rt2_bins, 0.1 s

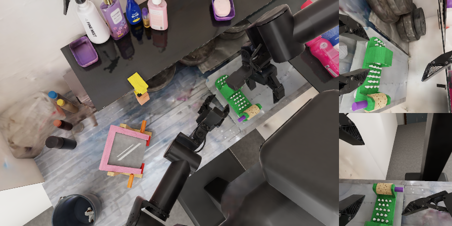R 166 -277 228, -58 -13 -80, 81 1 -59, 103. L 262 -176 94, 30 -85 -43, -95 -31 -6, 66. Camera 188 155 950, 18 -12 -98, -56 -83 0

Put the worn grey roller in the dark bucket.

0 128 128 128 128 128 128 0 133 129 123 138 138 133 89
